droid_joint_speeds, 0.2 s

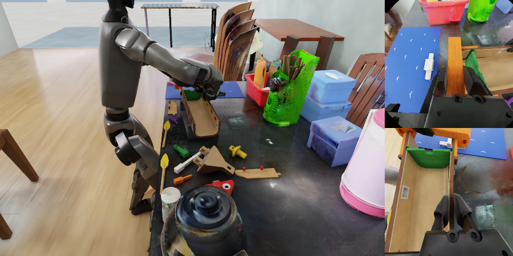R joints -58 -66 65 -2 44 18 39, 280 -87 92, 15 67 -73, 98 -22 0, 8. L joints -17 34 -23 -34 -58 54 37, 271 64 107, 73 -30 -61, -37 -93 1, 28. Camera -124 -886 519, 33 78 -54, 92 -39 0

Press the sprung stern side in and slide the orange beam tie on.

[0.01, -0.01, 0.00, 0.00, 0.00, -0.01, 0.00, 1.00, 0.08, 0.03, 0.01, -0.09, 0.00, -0.01, 0.02, 1.00]
